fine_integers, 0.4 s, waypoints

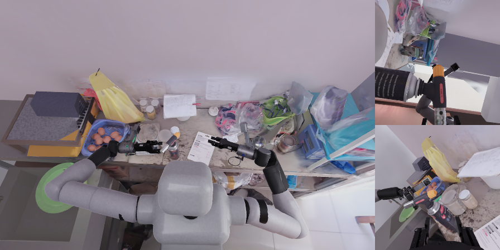R 355 -105 247, 39 91 -15, 65 -39 -65, 44. L 320 166 230, 1 -100 6, 21 6 98, 49. Camera -84 -4 1178, 49 3 -87, 2 -100 -2
35453,-10490,24736,-17706,-4053,-9178,4435,31969,16589,23007,15046,1704,-1614,4948

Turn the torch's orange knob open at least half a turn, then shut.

35459,-10479,24736,-17709,-4057,-9176,4576,32652,19767,22642,14900,2304,-1071,4954
